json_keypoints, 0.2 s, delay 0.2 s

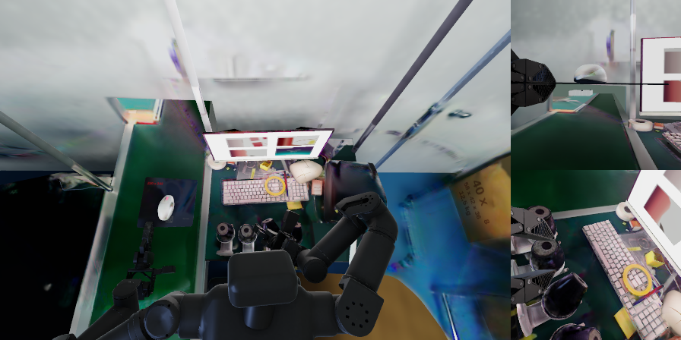R 275 -27 207, 47 31 -82, -25 -85 -46, 46. L 298 439 191, 100 -1 0, 0 0 -100, 2. Camera 61 12 1287, 41 -1 -91, 0 -100 1
{"right": {"points": [218.2, -64.7, 306.0, 283.2, 0.7, 222.4, 266.9, -55.5, 191.8]}, "left": {"points": [177.8, 440.1, 191.6, 297.8, 439.1, 180.4, 297.8, 439.1, 202.5]}}

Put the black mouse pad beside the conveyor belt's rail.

{"right": {"points": [217.8, -118.6, 301.1, 296.6, -53.4, 231.4, 279.5, -99.7, 195.4]}, "left": {"points": [188.6, 407.2, 192.8, 308.6, 405.1, 182.3, 308.7, 405.1, 202.3]}}
